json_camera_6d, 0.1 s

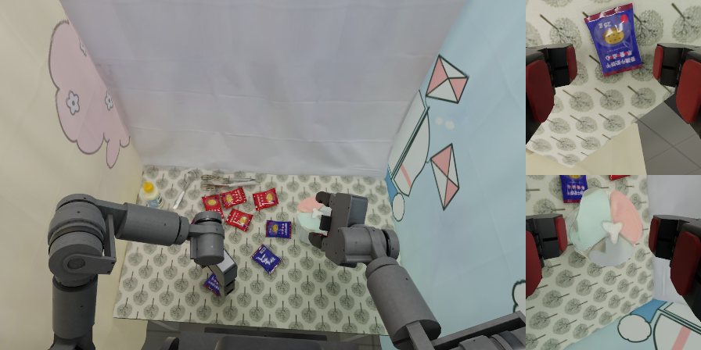R 181 137 1117, -13 0 99, 19 -98 2, 106. L -162 343 1179, -8 54 84, 60 70 -39, 106. Camera 1261, 0 -49 -87
{"right": {"position": [0.181, 0.137, 1.117], "rotation": [-0.973, -0.192, -0.132, 0.191, -0.981, 0.021], "gripper": 0.106}, "left": {"position": [-0.162, 0.343, 1.179], "rotation": [0.794, -0.477, 0.377, 0.603, 0.696, -0.390], "gripper": 0.106}}

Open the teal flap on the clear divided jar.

{"right": {"position": [0.180, 0.141, 1.129], "rotation": [-0.974, -0.191, -0.125, 0.189, -0.982, 0.026], "gripper": 0.106}, "left": {"position": [-0.158, 0.346, 1.187], "rotation": [0.794, -0.480, 0.374, 0.604, 0.694, -0.392], "gripper": 0.106}}
